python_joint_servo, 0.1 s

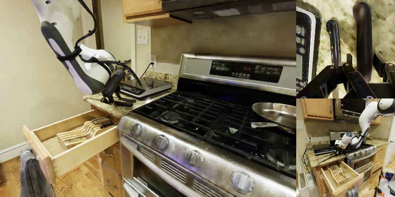R joints -6 20 2 -121 -91 176 3, 661 22 33, 61 -11 -79, -78 10 -62, 41. Camera 33 -414 320, 87 35 -34, 38 -93 2
arm.servo_j([-0.099, 0.358, 0.026, -2.112, -1.591, 3.079, 0.052])
arm.gripper.move(0.041)

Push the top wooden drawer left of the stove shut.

arm.servo_j([-0.101, 0.342, 0.030, -2.129, -1.562, 3.075, 0.023])
arm.gripper.move(0.040)
